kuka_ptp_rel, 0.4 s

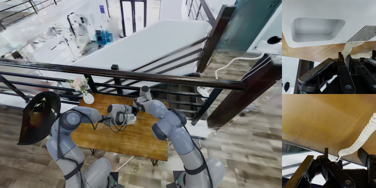R joints 37 58 -18 -76 18 151 1, 751 10 24, 32 6 -94, -26 97 -2, 65. L joints 44 55 -55 -131 19 188 53, 593 59 68, 35 -64 -68, 88 48 -1, 11. Camera -54 20 1126, 63 1 -77, -1 -100 -2

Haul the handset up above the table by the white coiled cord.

R: PTP_REL {A1 -0.53, A2 1.12, A3 0.37, A4 1.53, A5 0.05, A6 -0.53, A7 -0.13}
R: GRIP(60.6)
L: PTP_REL {A1 -0.18, A2 -0.40, A3 0.17, A4 -0.09, A5 -0.09, A6 0.04, A7 -0.11}
L: GRIP(0.1)
